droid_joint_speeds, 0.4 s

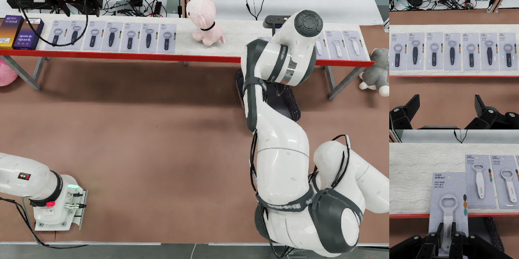R joints -46 -69 61 -140 57 116 -11, 448 -321 344, 45 -6 -89, -4 -100 5, 17. L joints -12 -18 -14 -105 2 100 -24, 461 310 520, 24 0 -97, -2 -100 0, 88. Camera -165 -25 1075, 40 -2 -92, 0 -100 2

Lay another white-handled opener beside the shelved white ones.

[-0.26, 0.17, 0.16, 0.24, 0.01, 0.03, 0.00, 1.00, 0.00, 0.00, 0.00, 0.00, 0.00, 0.00, 0.00, 0.00]
